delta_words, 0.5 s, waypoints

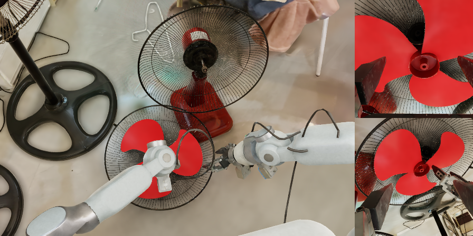R 113 1172 376, -53 84 16, -63 -25 -74, 76. L -55 1293 381, -1 98 22, -98 4 -19, 85. Camera 1433, 0 91 41, 100 0 0

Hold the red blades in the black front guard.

R right 3 down 8 near 5 tipnear 2 open 1 L right 1 down 12 tipaway 0 open 1
